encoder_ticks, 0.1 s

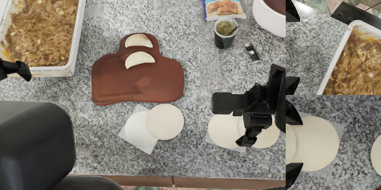R joints -89 -80 127 -116 -15 27 40, 299 -354 8, -1 16 -99, 100 1 0, 78. L joints -88 77 -103 -119 152 17 70, 385 318 143, 16 8 -98, 42 -91 -1, 105. Camera 21 -178 862, 41 12 -90, 4 -99 -12
1032,1143,3499,724,1882,2353,2499,78,1045,2927,875,693,3778,2240,2844,105

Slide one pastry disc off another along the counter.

1029,1126,3502,751,1897,2321,2513,78,1045,2927,875,693,3778,2240,2844,105
